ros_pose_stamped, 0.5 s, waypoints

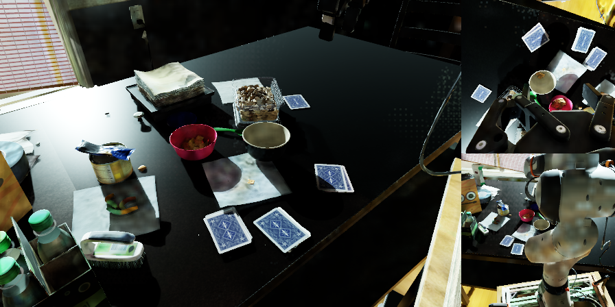R 374 -34 317, 9 6 -99, 8 99 7, 83. Camera 204 509 480, 48 -64 -61, -81 -58 -3
pose: {position: {x: 0.3735, y: -0.0344, z: 0.3169}, orientation: {x: 0.043, y: 0.998, z: 0.032, w: 0.043}}
gripper: {position: 0.0829}

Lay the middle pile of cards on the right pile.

pose: {position: {x: 0.3603, y: 0.1021, z: 0.1509}, orientation: {x: 0.124, y: 0.992, z: 0.010, w: 0.014}}
